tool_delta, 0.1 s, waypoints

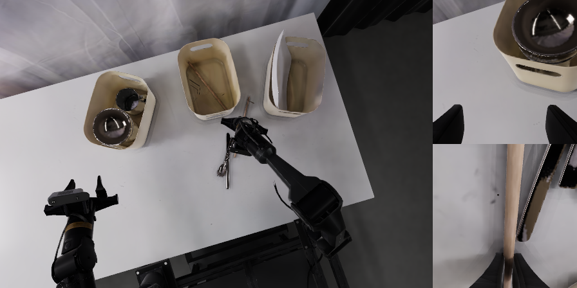R 101 904 144, 6 94 32, -97 -2 24, 6. L -353 667 -59, -28 67 69, 95 27 12, 60. Camera 918, 0 100 7, 100 0 0

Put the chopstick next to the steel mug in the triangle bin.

R503502414494496518494 L501500499499499501501
